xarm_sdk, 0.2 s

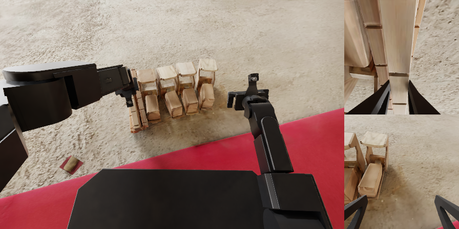R 610 -272 249, 84 -7 -54, 0 -99 14, 99. L 668 229 147, 17 5 -98, -29 96 -1, 25. Base. Camera 217 23 762, 49 0 -87, 1 -100 1
right.set_servo_cartesian([609.6, -271.6, 248.9, 165.1, -56.3, 12.7])
right.set_gripper_position(843)
left.set_servo_cartesian([668.1, 229.2, 146.6, -179.7, 10.1, -163.0])
left.set_gripper_position(209)
base.move(0.0, 0.0, 0.0)

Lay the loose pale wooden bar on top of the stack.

right.set_servo_cartesian([609.6, -271.5, 249.0, 165.1, -56.3, 12.7])
left.set_servo_cartesian([666.6, 233.1, 143.6, -180.0, 10.0, -162.7])
left.set_gripper_position(0)
